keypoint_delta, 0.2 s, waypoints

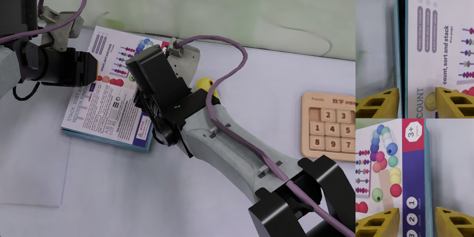R -34 758 344, -17 80 57, 92 34 -21, 34. L -182 764 389, 40 85 34, 92 -34 -21, 35. Camera 817, 0 94 35, 100 0 0

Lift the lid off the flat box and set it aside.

R496505500500499502509501500 L495498495499499501508497501
